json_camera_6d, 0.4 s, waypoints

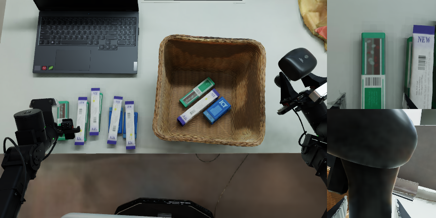R 333 -99 732, -52 -85 2, 85 -51 12, 46. L -326 46 863, -3 -28 96, 100 -7 2, 57. Camera 914, 0 -23 -97
{"right": {"position": [0.333, -0.099, 0.732], "rotation": [0.090, -0.082, -0.993, 0.850, -0.513, 0.120], "gripper": 0.046}, "left": {"position": [-0.326, 0.046, 0.863], "rotation": [-0.060, -0.956, -0.286, 0.998, -0.067, 0.015], "gripper": 0.057}}

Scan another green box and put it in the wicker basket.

{"right": {"position": [0.333, -0.099, 0.732], "rotation": [0.091, -0.083, -0.992, 0.850, -0.513, 0.121], "gripper": 0.001}, "left": {"position": [-0.328, 0.036, 0.882], "rotation": [-0.073, -0.955, -0.288, 0.996, -0.082, 0.019], "gripper": 0.047}}
